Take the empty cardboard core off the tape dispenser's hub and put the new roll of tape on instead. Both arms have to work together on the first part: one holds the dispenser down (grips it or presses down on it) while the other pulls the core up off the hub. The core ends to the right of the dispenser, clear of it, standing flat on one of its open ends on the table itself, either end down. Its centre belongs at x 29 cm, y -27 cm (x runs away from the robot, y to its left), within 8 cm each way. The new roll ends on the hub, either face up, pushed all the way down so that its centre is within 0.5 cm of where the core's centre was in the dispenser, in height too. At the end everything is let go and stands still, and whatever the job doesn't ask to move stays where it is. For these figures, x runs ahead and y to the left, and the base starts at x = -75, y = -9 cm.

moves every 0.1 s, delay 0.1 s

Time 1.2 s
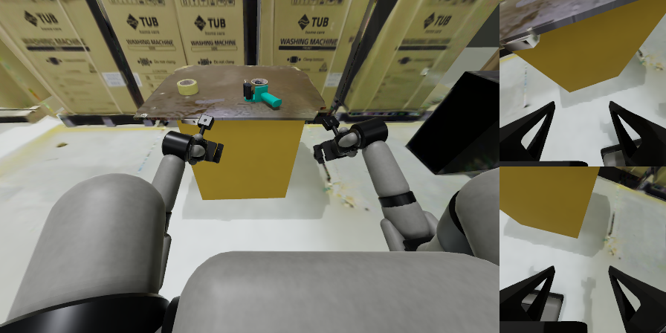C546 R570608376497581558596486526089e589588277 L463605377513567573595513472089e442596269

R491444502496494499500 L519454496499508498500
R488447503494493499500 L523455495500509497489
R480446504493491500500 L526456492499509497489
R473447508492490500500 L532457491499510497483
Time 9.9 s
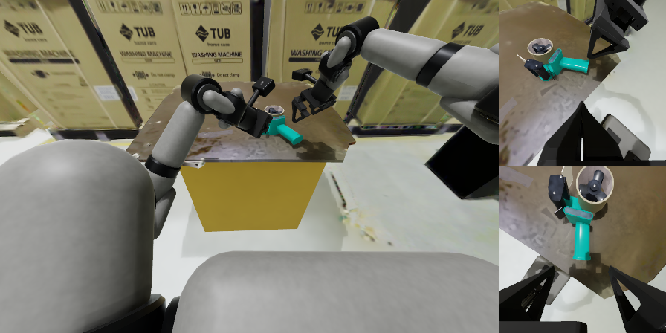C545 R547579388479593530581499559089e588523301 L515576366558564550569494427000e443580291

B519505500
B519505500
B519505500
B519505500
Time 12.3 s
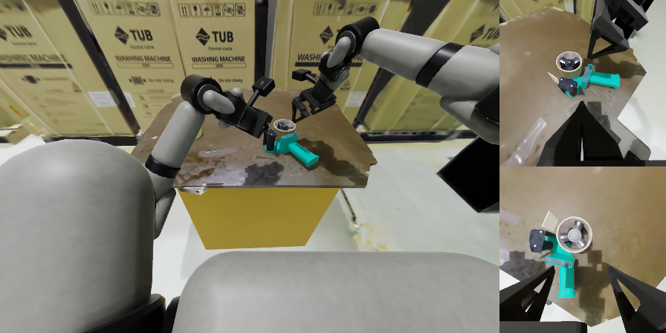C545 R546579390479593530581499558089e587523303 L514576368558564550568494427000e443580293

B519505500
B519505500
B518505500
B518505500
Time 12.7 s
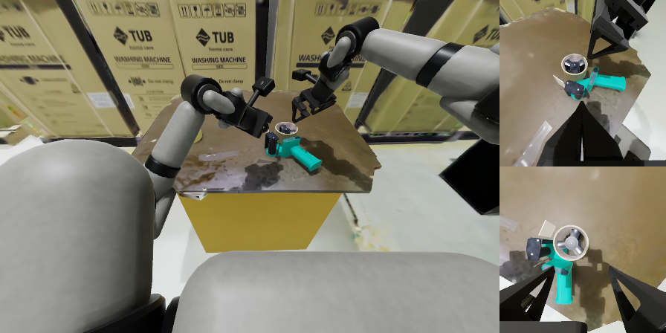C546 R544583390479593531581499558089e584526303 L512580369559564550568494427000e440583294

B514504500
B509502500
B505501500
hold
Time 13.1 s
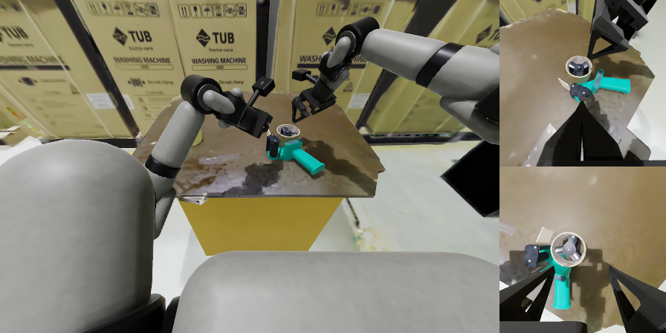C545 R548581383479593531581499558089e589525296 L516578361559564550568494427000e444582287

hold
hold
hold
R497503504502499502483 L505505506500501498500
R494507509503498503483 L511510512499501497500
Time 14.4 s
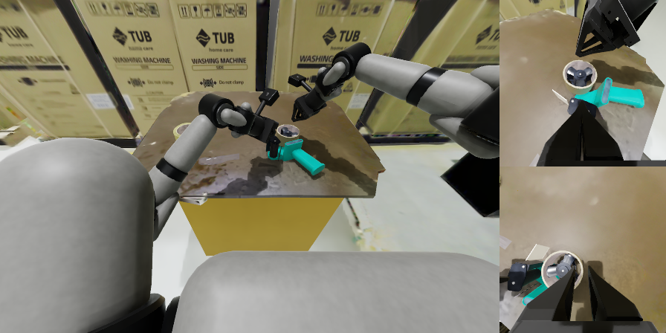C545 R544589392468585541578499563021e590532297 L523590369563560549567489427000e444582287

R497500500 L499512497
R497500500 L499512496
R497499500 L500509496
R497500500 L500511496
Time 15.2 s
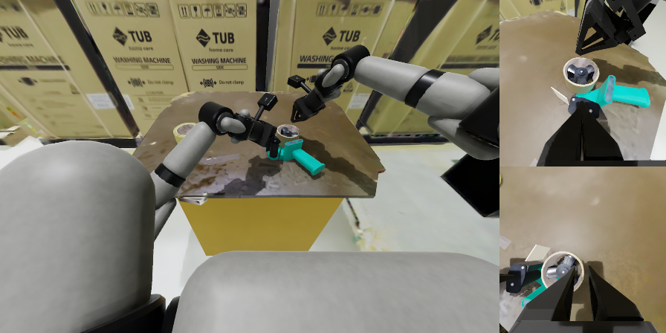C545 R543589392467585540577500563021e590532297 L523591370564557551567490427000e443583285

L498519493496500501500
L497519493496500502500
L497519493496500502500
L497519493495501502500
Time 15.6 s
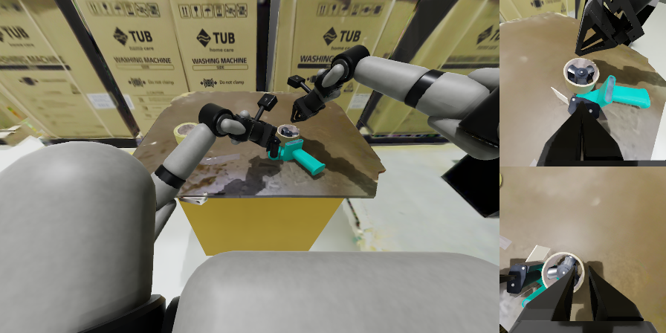C545 R543589392467585540577500563021e590532297 L524591370565556551567490427000e443583284

L497519493495501502500
L497519493495500502500
L497519493495500502500
R500507500 L497520493495500502500
R500516500 L497522492495501502500
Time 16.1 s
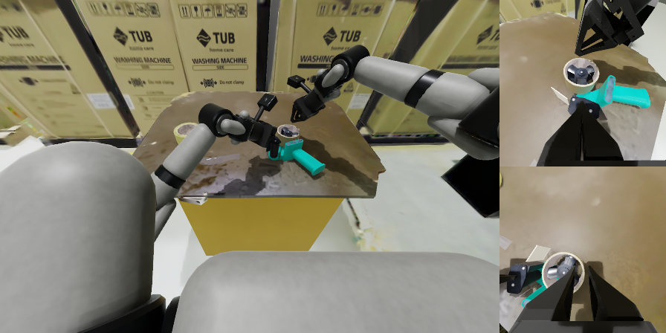C545 R543589392467585541577500564022e590533297 L524591370565556551567490427000e443583284

R501522499 L496524492495501502500
R502522498 L496525492495500502500
R502519499 L495527492495500503500
R502517500 L495528491495500503500
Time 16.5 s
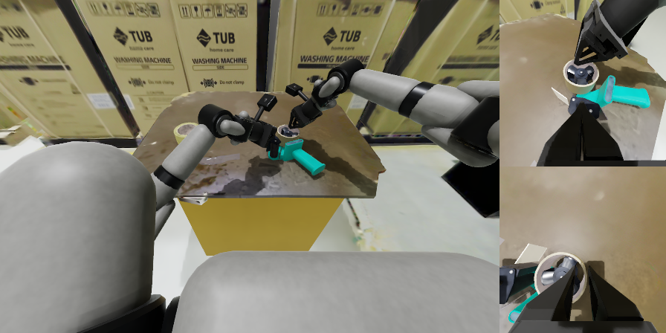C545 R542597391466585540577500564022e590536297 L524591370565555552567490426000e442583284

R502511500500501499494 L495528491494500503500
R503507499499501499494 L495528491494500503500
R503504499 L495528491493500503500
R502503498 L495528491493500503500
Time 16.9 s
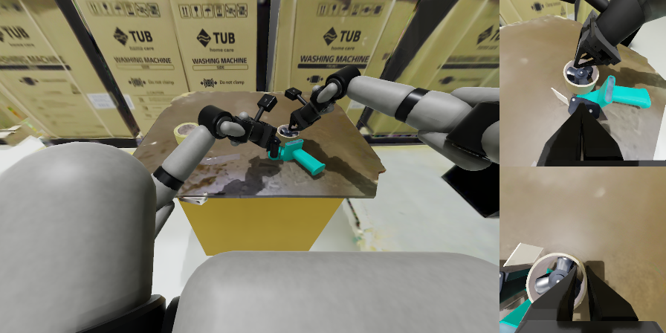C545 R542599392466585541577500564016e590538298 L524591370566555552567491426000e442583284

R502503498 L495528491493500503500
R502502498 L495528491493500503500
R502502499499500499484 L495528491493500503500
R502502499500500499484 L495528491493500503500
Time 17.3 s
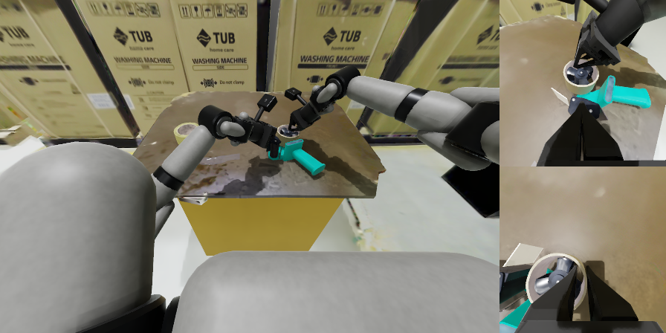C545 R543599392468585541577499563009e590538298 L524591370566555552567491426000e442583284

R499502499500500500492 L495528491493500503500
R499502499500500500492 L495528491493500503500
R499502499500500500492 L495528491493500503500
R498497501 L495528491493500503500
R497492503 L495528491493500503500
R497485502 L495528491493500503500
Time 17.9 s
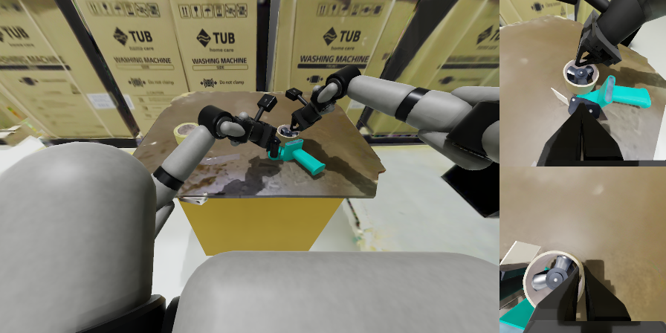C545 R543599392468586541577499563008e590537298 L524592370566555552567491426000e442583284

R496480501 L495528491493500503500
R497473501 L495528491493500503500
R497470501 L495528491493500503500
R495468503502499502493 L495528492493499503500
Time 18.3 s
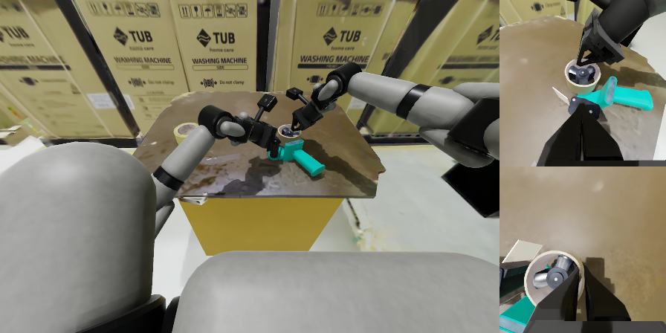C545 R544597391469587539578499563008e589536298 L524591370566555552566491426000e442583284

R496473503 L495528492493499503500
R499482501 L495528491493500503500
R498483501 L495528491493500503500
R498481502 L495528491493500503500
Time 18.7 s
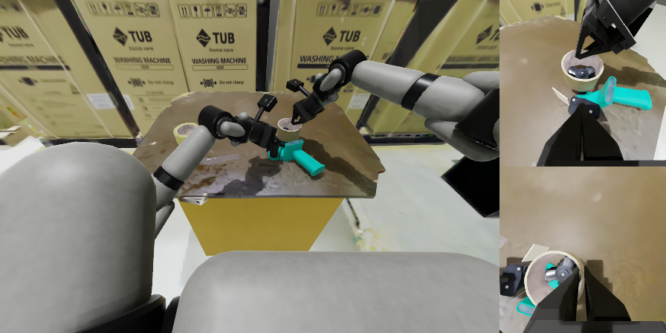C545 R543591391468586540577500564008e589533297 L524591370566555552567491426000e442583284

R499482502 L495528491493500503500
R500484501 L495528491493500503500
R501488501 L495528491493500503500
R501490501e502501499 L495528491493500503500
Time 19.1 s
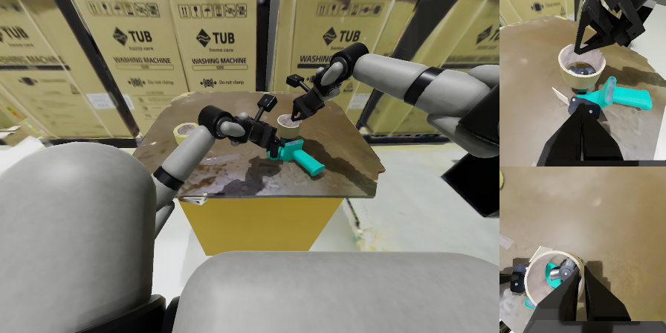C545 R542588391467586540577500564008e589532297 L524591370566555552567491426000e442583284

R502492501 L495528491493500503500
R502494502 L495528491493500503500
R504498501 L495528491493500503500
R503496501 L495528491493500503500
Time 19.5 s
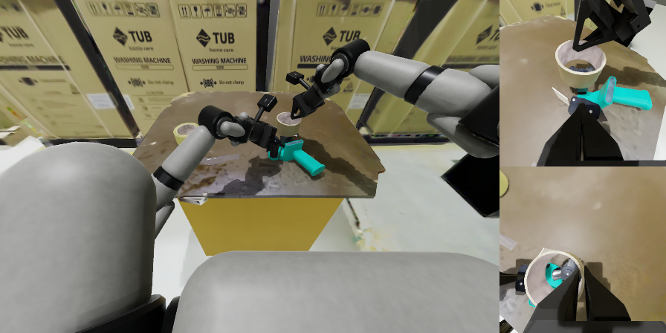C545 R541586391466585540577500564008e590532297 L524591370566555552567491426000e442583284

R502495501 L495528491493500503500
R502496501 L495528491493500503500
R502498501 L495528491493500503500
R501498501 L495528491493500503500
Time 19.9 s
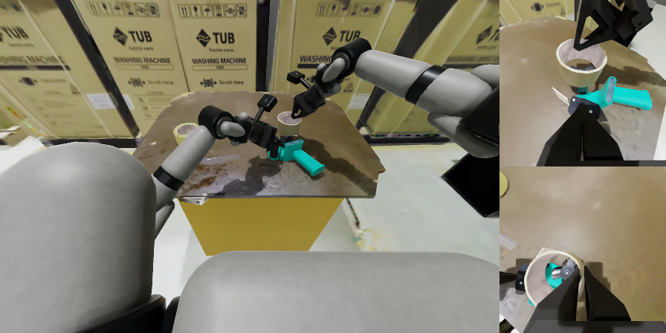C545 R542586392467585540577500564008e590532297 L524591370566555552567491426000e442583284

L495528491493500503500
L495528491493500503500
L495528491493500503500
R507500501500503500493 L496518494493500503500
R515501503500507500493 L498509497493500503500
R529501506500512500493 L498497499494500503500
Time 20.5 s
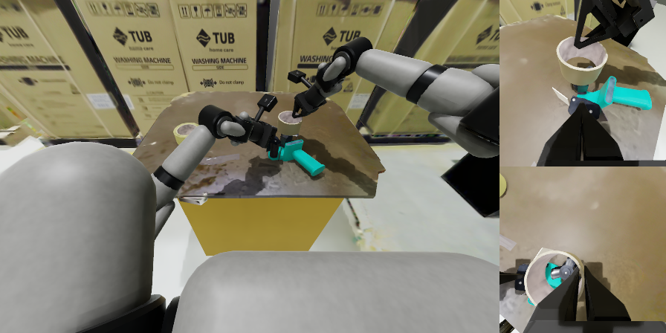C545 R544585392468585542579499561008e590532297 L524592370565557551566490426000e443583285

R537504506499515499493 L499485500496500502500
R528504504499511499493 L500487501
R526504504499510500493 L488485506499496501514
R530503505500513500493 L475488507497492503507
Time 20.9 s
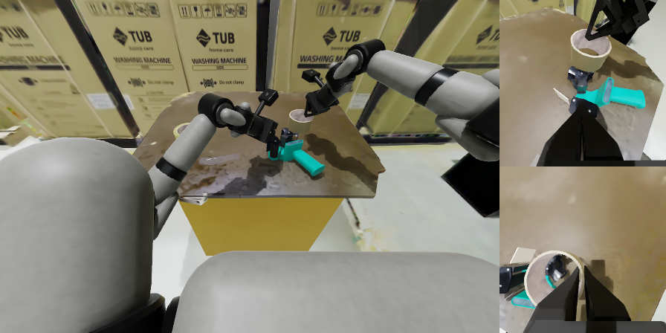C545 R556586394476585546588500547008e592533296 L522588370563561549568488428002e445581287

R526503505500511499493 L479490506498493502505
R526505503499510499493 L481496504497493502500
R526504504499511500493 L472500506495491503506
R528502505499512500493 L467500510496489503506
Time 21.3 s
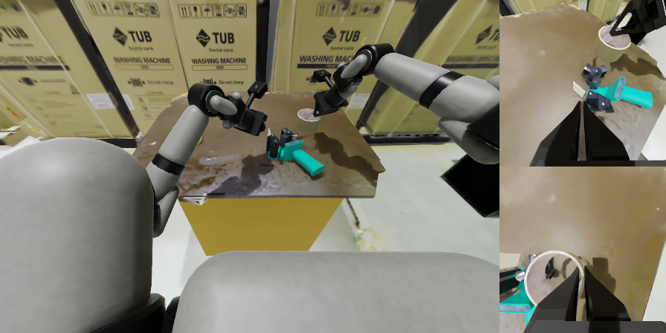C545 R566586397484585550595499533008e593534296 L510584374553565555577489438006e446582288

R528504504499512500493 L468504508495490502510
R528505504499512500493 L468505507495490502507
R526506504500511500493 L468504508495490503500
R522509505500510500493 L470503507495490503507
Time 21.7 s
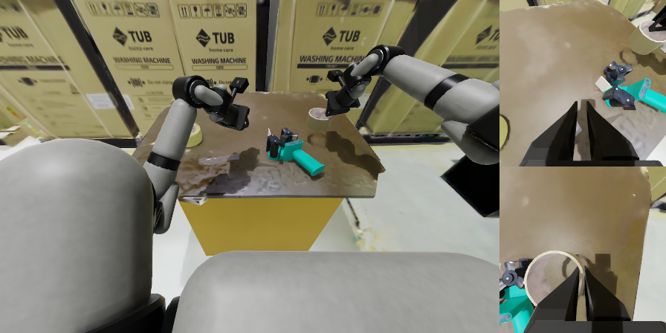C545 R579587398493586550599498516008e594535296 L496585378541570558587490451015e448582289

R518513504499509500493 L468502508495490503507e507499505
R516513505500508500493 L469501508496490502500
R508518503501504500493 L468501509496490503507
R502520502 L467498509495489503507
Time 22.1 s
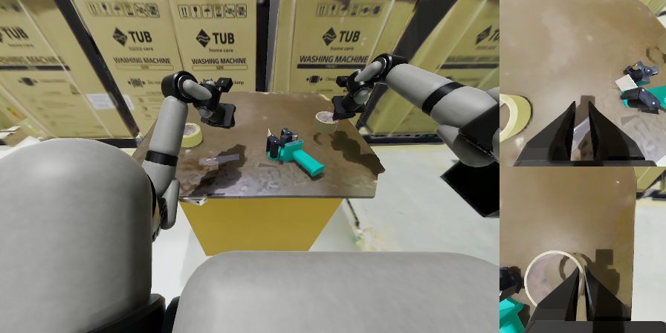C545 R585594399498586551600499506008e593537297 L484586382530574560593491464023e450581290

R501520500500501500493e495492502 L465499508495489503505
R498516499 L466497507495489503508
R496512500 L466499508495489504507
R496508502 L467499508495490503500
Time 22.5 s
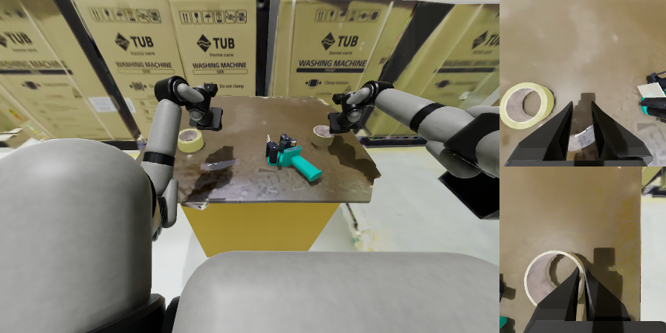C546 R584608404498586550600499506008e590543303 L467594391517579558598493481033e448581295

R497508501 L467498509496490503506
R497509500 L466497509496490504506
R498506501 L468498509497491503500
R497504501 L468500509497492503505
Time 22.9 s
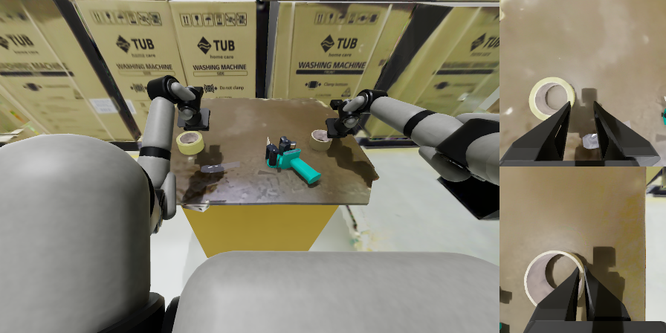C545 R584611405498586550600499507008e590543304 L454595395505583555600497495038e448575298

R497502501 L465502510498493503505
R498501501 L464502510498493502500
R498501501 L469504509499496501500e493487504
Re496493502 L478505508e494490502
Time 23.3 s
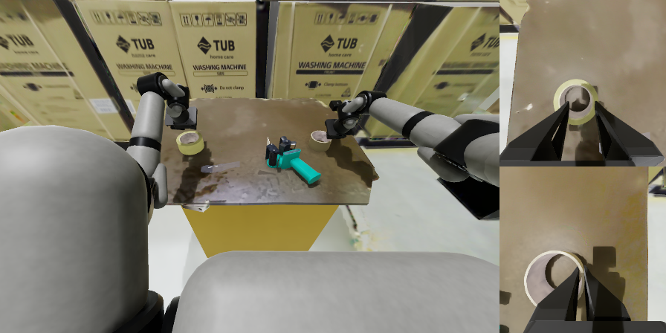C545 R584611405498586550600499507008e590543304 L440597399497585553600500505041e445570300

Re496492502 L483505506
R498499500 L483504504
R497498500 L487502504
R500499500 L492500503
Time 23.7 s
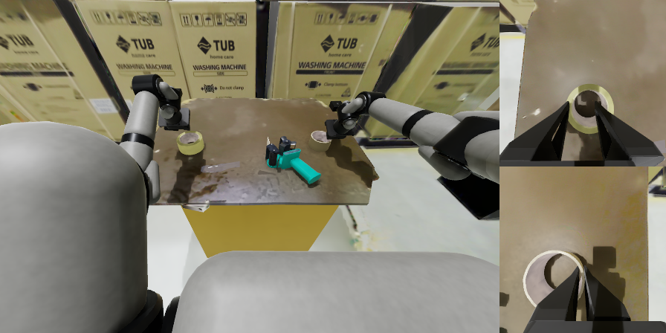C545 R584611406498586551600499506008e589542304 L434599401498585553600499505041e443566300

L494500502
R502499500 L494501502
L492502502
L492502502
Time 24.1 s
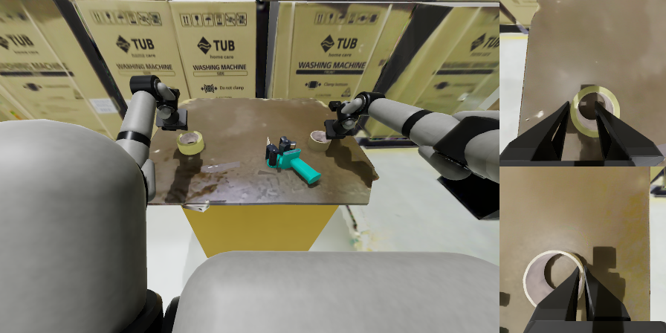C545 R583612406498586551600499507008e589541305 L432600402498585553600499505041e441564300

Re496492502 L493501502
Re495491502 L494500502
R501498500 L496500501
R498498501
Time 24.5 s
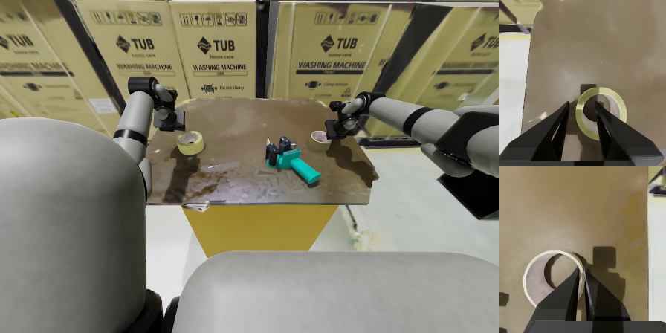C545 R584612405498586551600499506008e588540305 L429601403498585553600499505042e441563300

hold
hold
hold
hold
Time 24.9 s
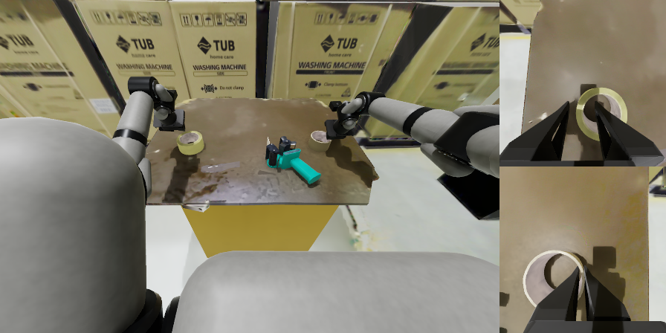C545 R584612406498586551600499507008e588540305 L430601403498585553600499505042e440563300

hold
hold
R500499500500500500517 L498502494499499501500
R500499500500500500517 L496506488
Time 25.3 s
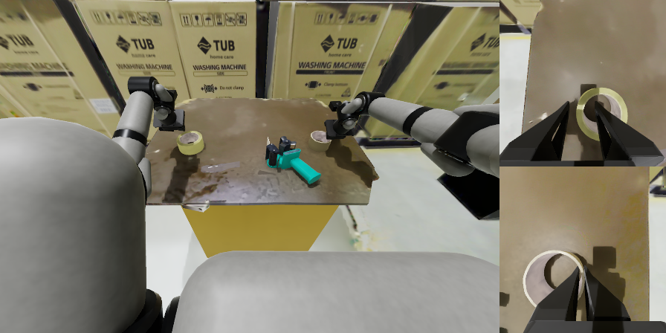C545 R584612406498586551600499507009e588539305 L430601403498584553600500505042e440564299

R500499500500500500514 L497514488499499500496
L496522491
L499522496499499500495
L499519499
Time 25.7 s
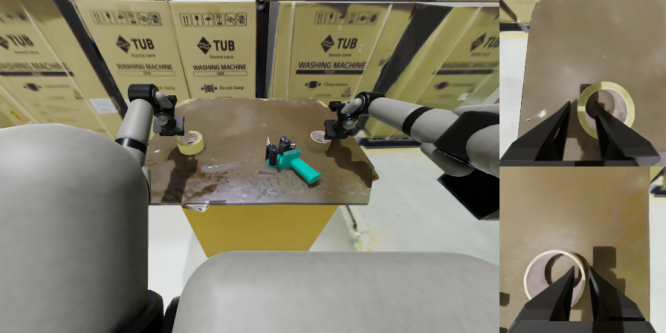C545 R584612406498586551600499507023e588539305 L429606400497584554600500505037e440567297

Re496493501 L500519498
Re496492501 L500520497
R500497501 L501513497499500500491
R499497501 L502506498499500500491
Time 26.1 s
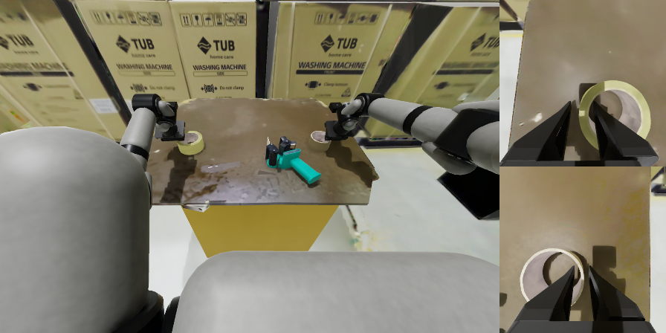C545 R584612405498587550600498506023e587538305 L428612400496584553600501506031e440569297

L502502499
L502502498
L502502499
R501498500 L502502499
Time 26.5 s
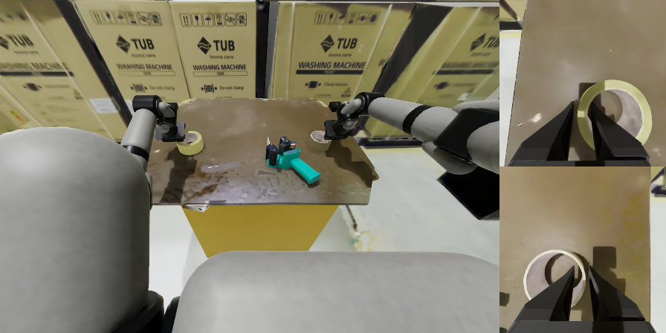C545 R583612406497586551600499507023e587538305 L428611400496584553600501506026e440569296

L502502499499500499474
L502502498499500499474
L500501498499499500482
L500501499500500500482
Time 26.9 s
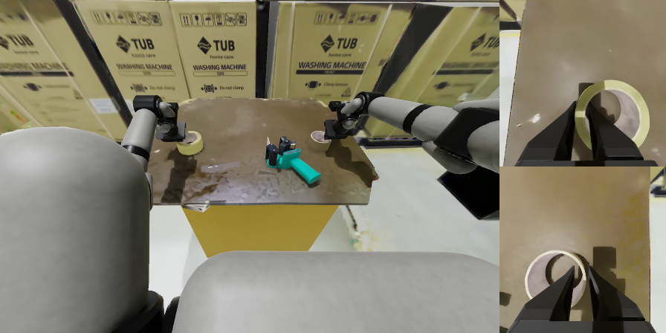C545 R583612406498586551600499507023e587537305 L428612400496584553600501506019e440569297

L501501499500500499482
R500493500 L501491499
R500487500 L501480499
R501482500 L510472500
R502481500 L519464504
R506476495499500499506 L534460507503501500490
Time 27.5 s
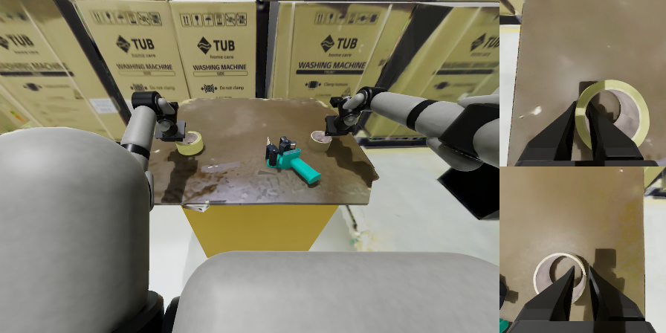C545 R583606407497585552600500506023e589535304 L431607398496586550600501507019e443570298

R510470491499500500506 L542460507
R520471485500500499518 L541464506503501500490
R528478479500501499515 L537467506503501499490
R529486478499501499508e519474481 L530471505e521492507
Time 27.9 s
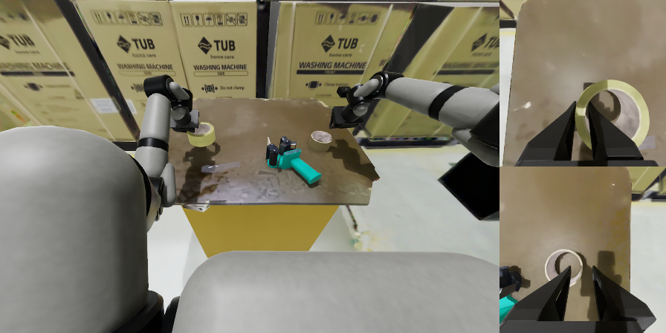C545 R587595402496585552600500507042e594528300 L447598398496586550600501506019e451571301

R524491483499501498508e511472488 L530473504503502500490
R515486489500501500508 L533474503502504500490
R507483493 L532476502502504500490
R503489495 L533479502502505500490
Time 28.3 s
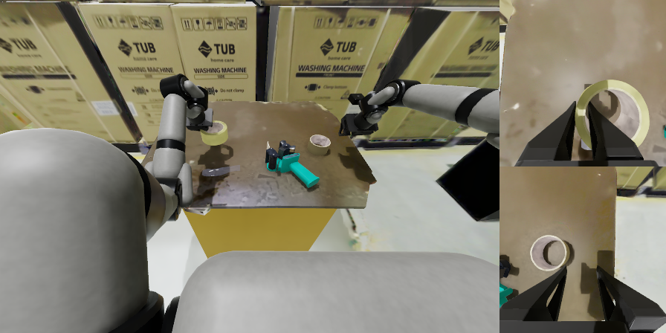C546 R595599393498586552600499506050e599528292 L460598395500586552600499501019e459575299

R502498496 L535481502502507501490
R499503497 L534485502501508501490
R499501498 L532487502501508500490
Re496493502 L532490502501509500490
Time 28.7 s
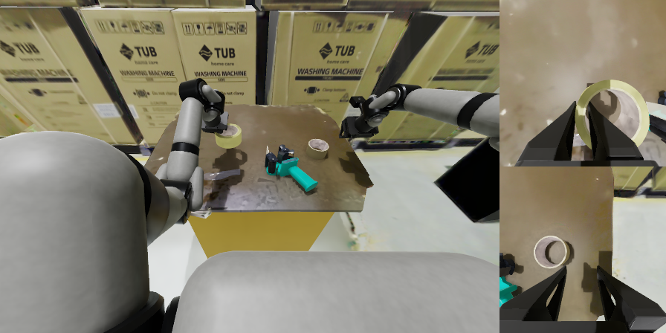C546 R596603393497586551600500506050e600529293 L473601396505586551600500491019e463577300

Re495492502 L534488503502510500490
R498499501 L534488504503510500490
R496494504 L536489504503511499490
R498496502 L534489504502510499490
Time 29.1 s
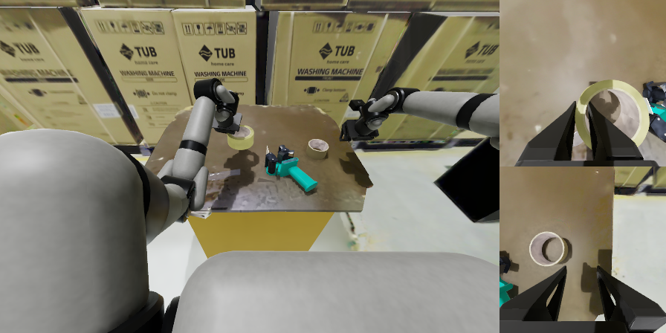C546 R597605392498587550600499506050e599528293 L488601395512586550597500476019e465576301

L531489504502509500490e509491506
L533488505503510500490e510490506
L536489503502511499490
L537487504502511499490
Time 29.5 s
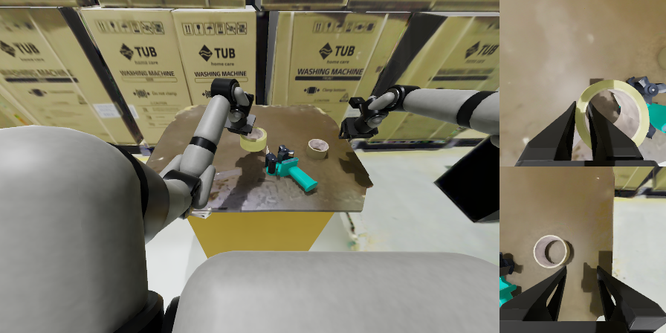C546 R596604393497586551600499506050e599527293 L501602395519586546593500462019e467573303

Re495493502 L535487506503510500490
Re495492502 L534488504503510499490
R499496502 L536487504503510499490
R498496502 L536488505502511499490
